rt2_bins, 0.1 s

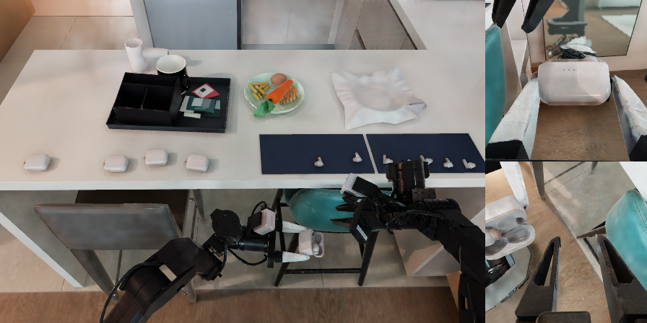R 391 -208 69, 35 62 -70, 89 -46 4, 33. L 338 -132 33, -6 -100 5, -100 6 2, 60. Camera 1 2 749, 62 1 -79, 4 -100 1

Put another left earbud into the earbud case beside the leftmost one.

0 137 128 126 132 124 116 169 128 128 128 128 128 128 207
